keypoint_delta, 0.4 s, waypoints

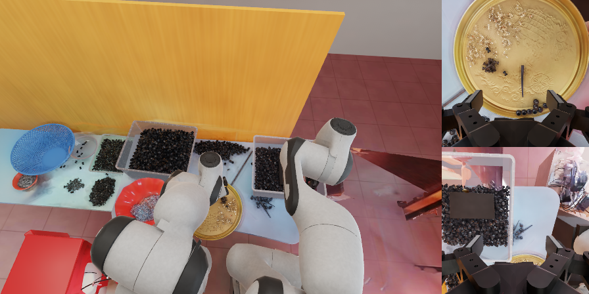R 326 857 388, -2 100 0, -7 0 -100, 85. L -32 1050 398, -1 100 3, -93 0 -38, 85. Camera 1178, 1 86 52, 100 -1 0

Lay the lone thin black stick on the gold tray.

done
